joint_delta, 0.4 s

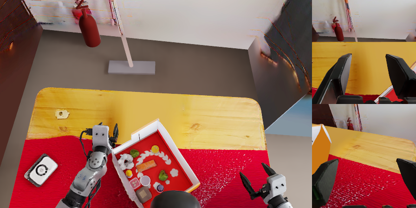R joints -8 -20 -57 -34 7 55 80, 239 -266 187, 86 43 -29, 42 -90 -10, 82. L joints -23 72 0 -21 -83 31 27, 366 233 197, 94 -5 -34, -5 -100 0, 48. Camera 40 56 1070, 43 2 -90, 5 -100 1

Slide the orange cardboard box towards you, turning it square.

L550516542522514480445501
